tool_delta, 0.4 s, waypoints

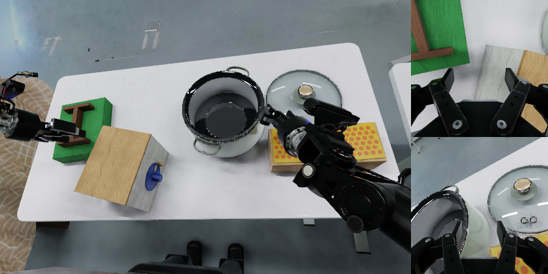R 88 573 310, -14 60 78, 88 44 -18, 57. L -490 570 281, 36 92 13, 93 -36 -2, 80. Camera 726, -16 90 40, 98 18 0

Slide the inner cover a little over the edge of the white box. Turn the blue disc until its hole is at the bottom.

R422435447526488522483 L437563515483485504506
